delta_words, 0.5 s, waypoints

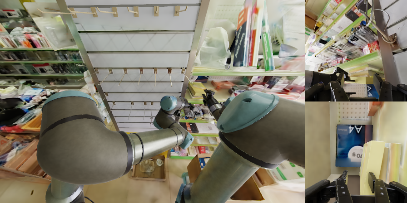R 427 499 663, -3 0 100, -1 100 0, 43. L 259 497 532, 61 55 57, -68 0 73, 60. Camera 594, -1 67 75, 100 1 0

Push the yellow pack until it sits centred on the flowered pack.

R down 2 away 7 tipaway 0 close 1 L right 0 tipaway 0 close 1
